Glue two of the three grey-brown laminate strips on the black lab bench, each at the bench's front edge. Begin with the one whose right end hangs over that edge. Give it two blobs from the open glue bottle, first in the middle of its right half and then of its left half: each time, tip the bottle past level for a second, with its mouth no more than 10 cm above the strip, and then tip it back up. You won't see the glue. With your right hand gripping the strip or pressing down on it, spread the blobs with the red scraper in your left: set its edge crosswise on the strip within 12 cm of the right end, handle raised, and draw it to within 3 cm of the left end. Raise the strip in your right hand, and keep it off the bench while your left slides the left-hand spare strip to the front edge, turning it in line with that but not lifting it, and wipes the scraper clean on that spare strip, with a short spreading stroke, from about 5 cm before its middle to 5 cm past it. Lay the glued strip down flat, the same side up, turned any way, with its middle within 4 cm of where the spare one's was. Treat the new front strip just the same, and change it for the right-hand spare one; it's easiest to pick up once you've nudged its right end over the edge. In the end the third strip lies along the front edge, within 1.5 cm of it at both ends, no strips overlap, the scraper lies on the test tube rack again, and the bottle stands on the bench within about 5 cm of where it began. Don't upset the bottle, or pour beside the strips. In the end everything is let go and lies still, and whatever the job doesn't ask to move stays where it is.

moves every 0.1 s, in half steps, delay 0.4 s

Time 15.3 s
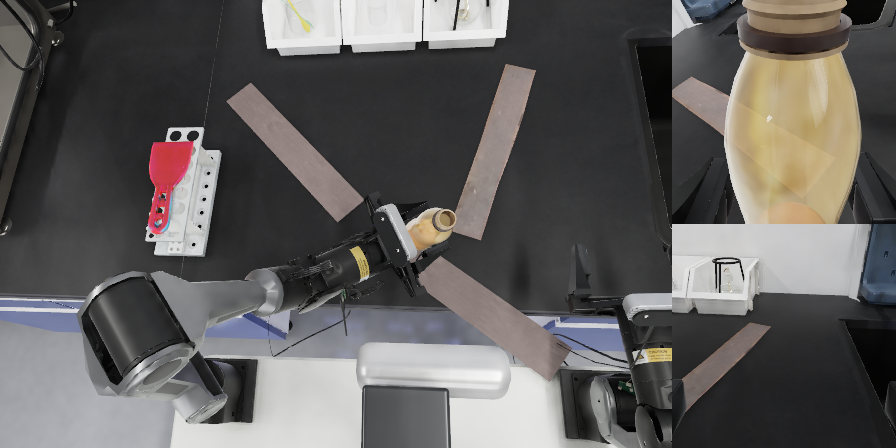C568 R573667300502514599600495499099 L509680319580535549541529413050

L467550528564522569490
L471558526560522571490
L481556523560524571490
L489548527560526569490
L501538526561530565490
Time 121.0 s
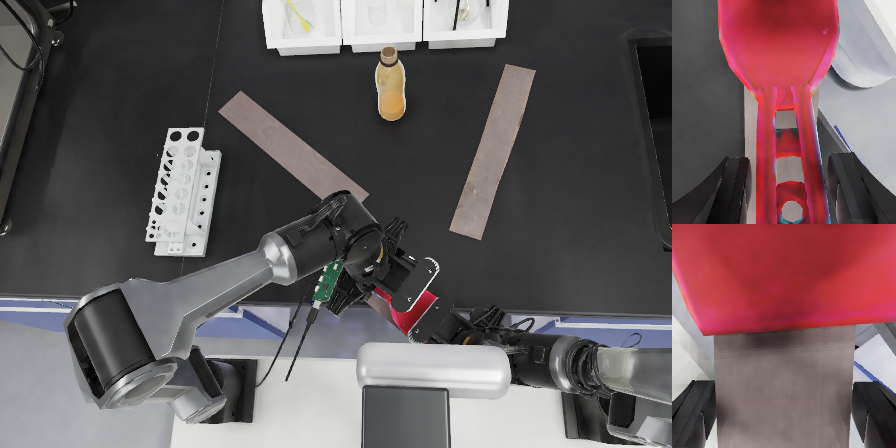C568 R519711273481597514564501577064 L490686296505600498437501422035

L475524521
L460524532502502506490
L448520541502502506490
L438516547502502508490
L434512549502502508490
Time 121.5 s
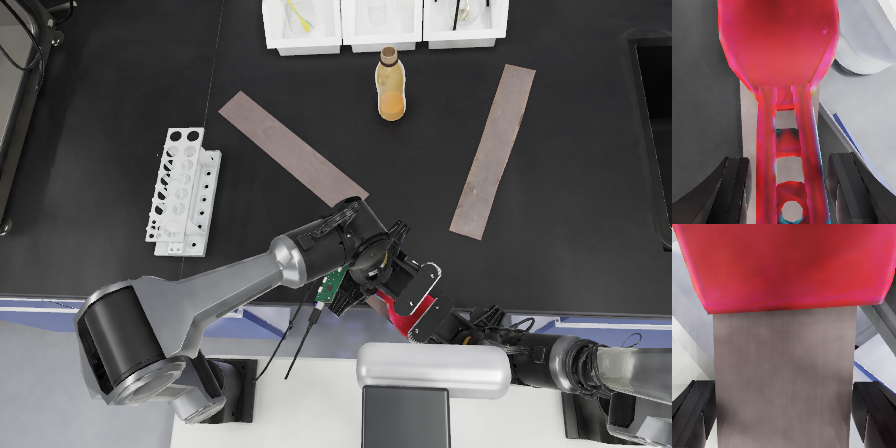C568 R519711273482597514564501577064 L488688298502600499437501423035

L433510552504502508490
L432510550504504506490
L432510550504504506490
L432510550504504506490
L434508549502504506490
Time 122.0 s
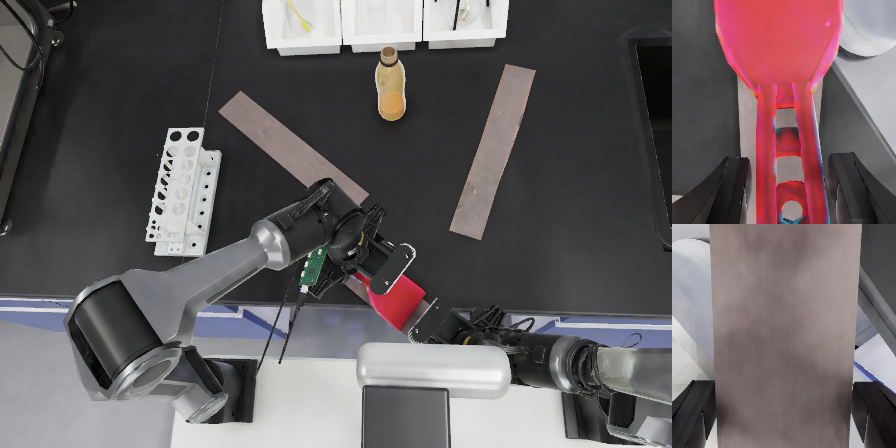C568 R519711273482597514564501577064 L480690305500600500437500422035

L432508550502504506490
L432508550502502506490
L434508549502502506490
L435510551502504506490
L437510553502504508490
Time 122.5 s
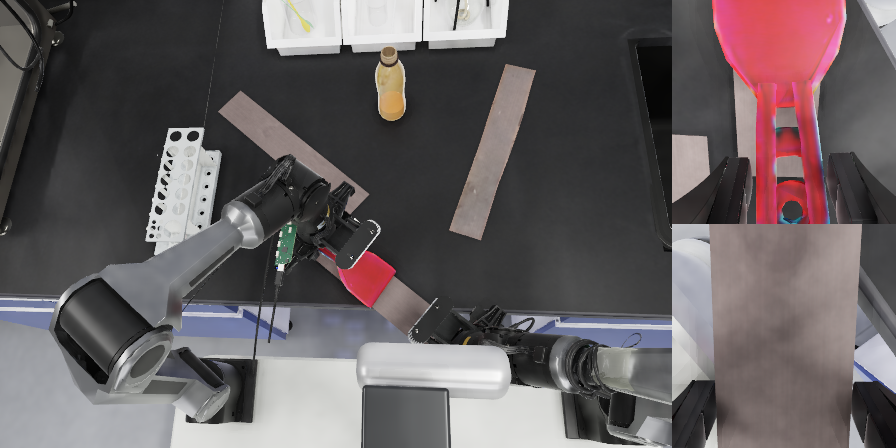C568 R519711273482597514564501577064 L466690316498600502437500422035

L437510553502504508490
L437510553502504508490
L435510553502504506490
L435510553502504506490
L435510553502504506490
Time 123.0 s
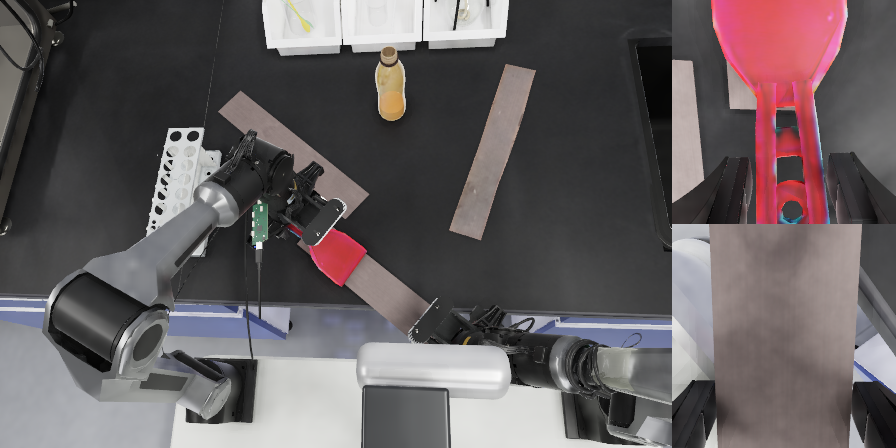C568 R519711273482597514564501577064 L455690325496600503437500422035

L435508551502502506490
L438508549502502506490
L442508545502504506490
L458506532504504506490
L469504524504504504490
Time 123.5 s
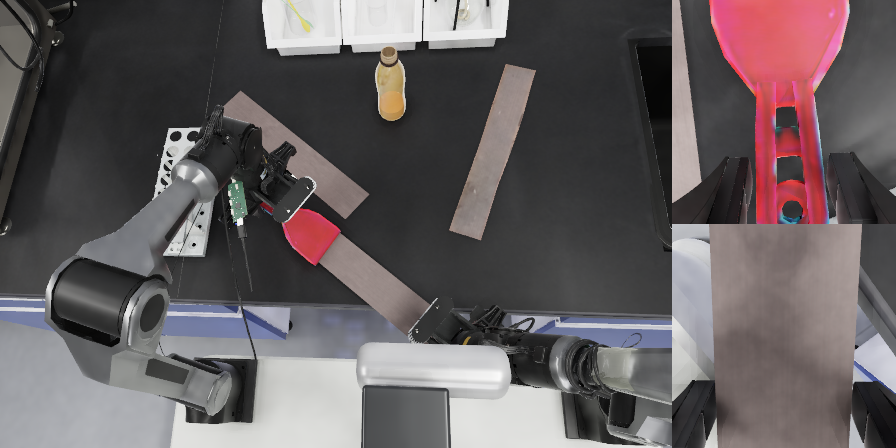C568 R519711273482597514564501577064 L442690336494600505437500422035

L483488515512504499490
L489472513520504495490
L490466509522502493490
L494468504520502493490
L496482502512500495490
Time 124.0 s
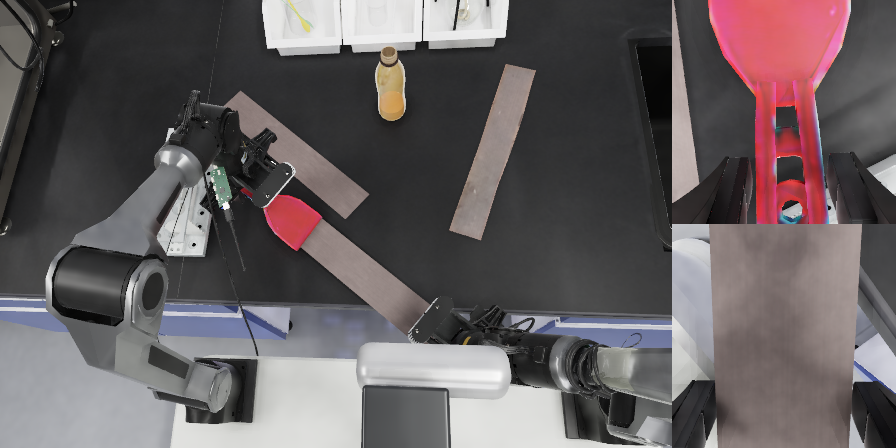C568 R519711273482597514564501577064 L436690341493599507437501422035

L498494504506500498490
L498500504
L498502504
L498502504
L498502504
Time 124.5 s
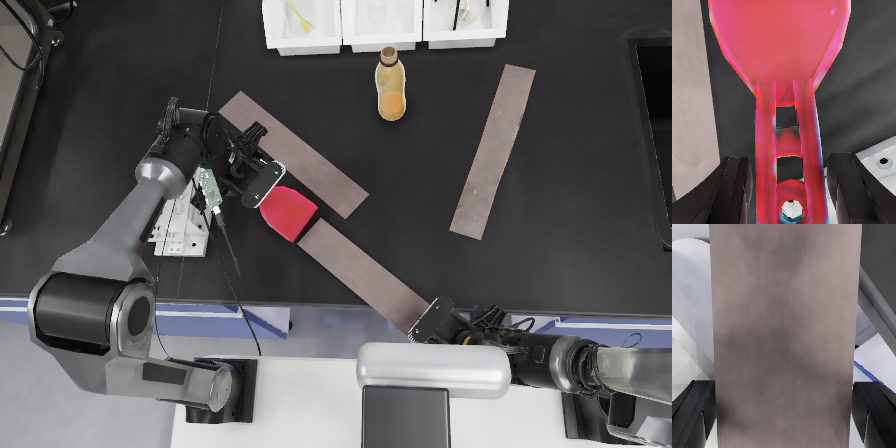C568 R519711273482597514564501577064 L435684342496598518436511424035

L498502504
hold
hold
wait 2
L496496498502494498490
L492490498502488496490
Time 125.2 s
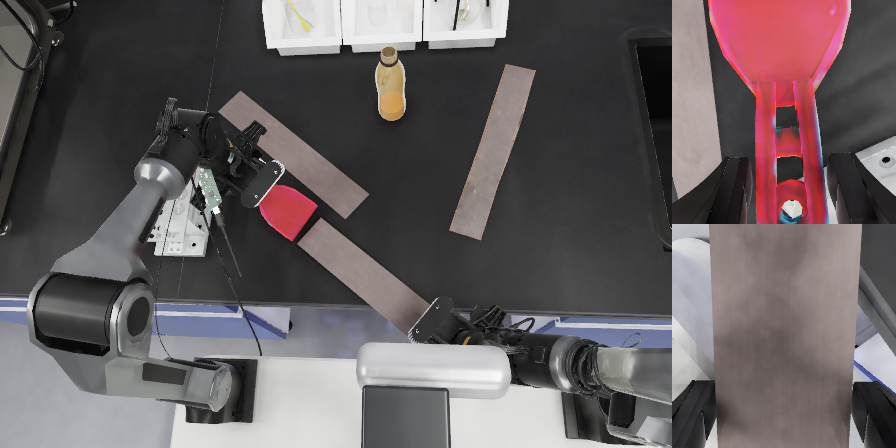C568 R519711273482597514564501577064 L434684342496598518436512424035

L482474497501472490490
L474462493503458486490
R500494500 L463448488505438480490
R500490500 L455438486505424476490
R500478502 L451438483505414472490
R498464504 L451444481504410470490
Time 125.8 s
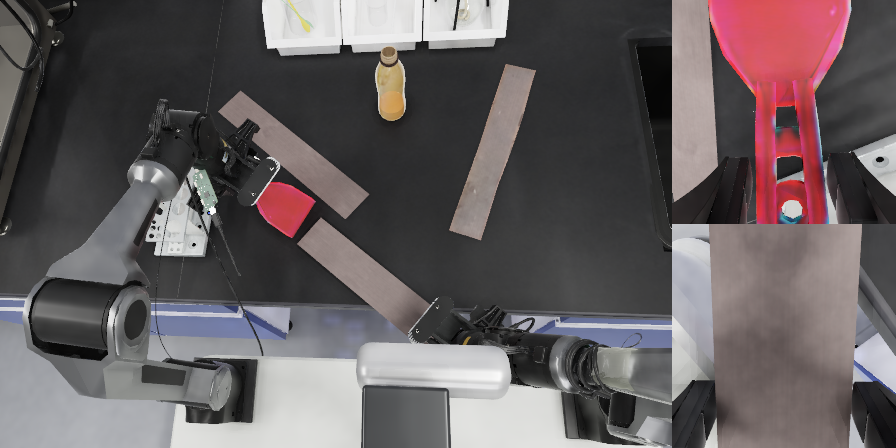C568 R519711273482597514564501577064 L432682342498598519443515419035

R507452522500506504490 L453456480506410468490
R512444537502510506490 L455462480506408468490
R537448558502520504490 L457474482506410466490
R558454573502526504490 L457488480506410466490
R582464580502532502490 L457502482506410464490
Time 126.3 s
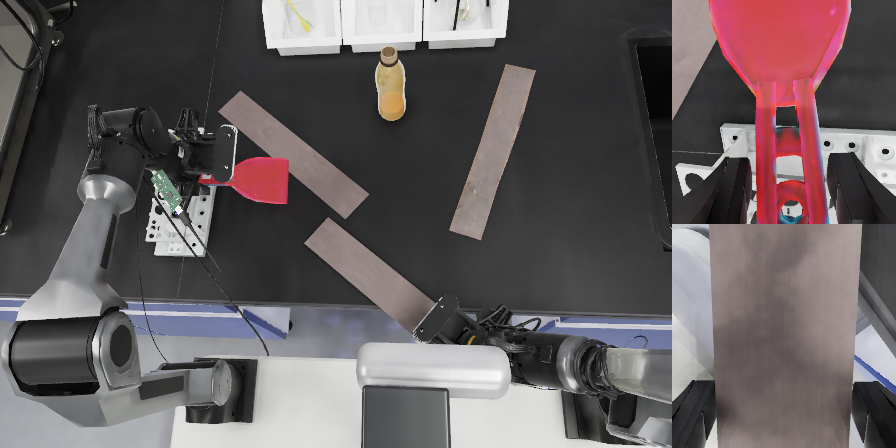C568 R522709273485598513565499576064 L422671339502597523496523403035

R598470581504534502490 L457508486508408464490
R611476564502536502490 L455516490510408465490
R619482550502538500490 L456522492510408465490
R618484532502536502490 L456532494510414467490
R615486520502536502490 L458536496510420469490
